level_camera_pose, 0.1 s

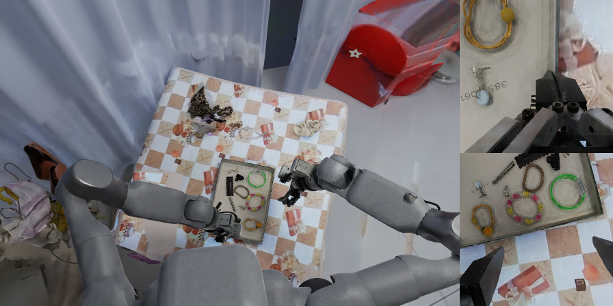R 165 1236 365, -37 92 13, 32 0 95, 84. L 1 1390 228, 39 92 -10, -20 -2 -98, 3. Camera 1415, -1 93 37, 100 1 0
R541809341463592513532500595084 L500847307539592490480498402003

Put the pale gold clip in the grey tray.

R542809340463592513534500594085 L500847307539592490479498402000
